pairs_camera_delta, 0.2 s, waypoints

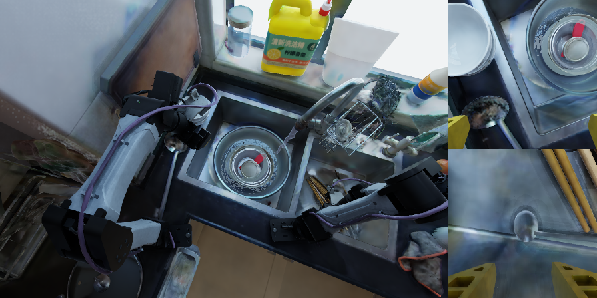R 408 281 843, -7 61 79, 99 14 -3, 42. L -97 -64 668, 29 6 95, 74 62 -26, 94. Camera 969, -1 -37 -93

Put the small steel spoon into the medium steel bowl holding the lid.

R: position x=+3 y=+6 z=+10 rotation rx=-0.6 ry=+0.5 rz=-2.7 grip=-1 | L: rotation rx=-0.1 ry=+0.1 rz=+0.0
